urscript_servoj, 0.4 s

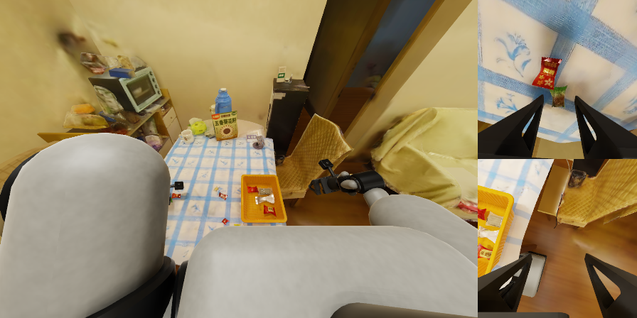R joints 26 44 24 -135 23 70 -24, 429 -331 148, 48 13 -87, 26 -97 0, 89. L joints -29 54 -53 -61 -5 12 -46, 413 452 25, -1 0 -100, -92 -39 0, 51. Torso joints 707. Base. Camera 66 61 711, 69 0 -72, 0 -100 0
servoj([0.4571, 0.7766, 0.4130, -2.3649, 0.4049, 1.2193, -0.4249]) # right
rq_move(2) # right
servoj([-0.5022, 0.9453, -0.9169, -1.0704, -0.0804, 0.2033, -0.7980]) # left
rq_move(110) # left
set_torso([0.707])
set_base([0.000, 0.000, 0.0000])

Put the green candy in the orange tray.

servoj([-0.4856, 0.9157, -0.8917, -1.0336, -0.1039, 0.1876, -0.7980]) # left
rq_move(109) # left
